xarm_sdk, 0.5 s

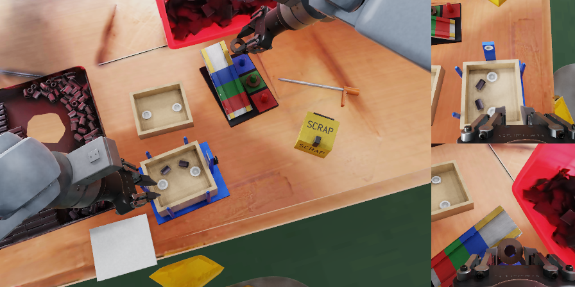R 693 -110 125, 34 43 -84, 90 -41 15, 36. L 398 148 156, 4 -44 -90, -100 -9 0, 22. Camera 210 80 837, 34 -9 -94, -27 -96 0
right.set_servo_cartesian([693.5, -109.5, 125.0, 170.0, -31.5, 70.5])
right.set_gripper_position(297)
left.set_servo_cartesian([397.7, 148.4, 155.8, -179.7, -26.0, -85.2])
left.set_gripper_position(182)

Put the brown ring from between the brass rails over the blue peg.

right.set_servo_cartesian([710.3, -130.0, 61.4, 179.5, -24.9, 56.4])
right.set_gripper_position(0)
left.set_servo_cartesian([382.0, 108.7, 97.4, -179.6, -19.7, -83.1])
left.set_gripper_position(193)
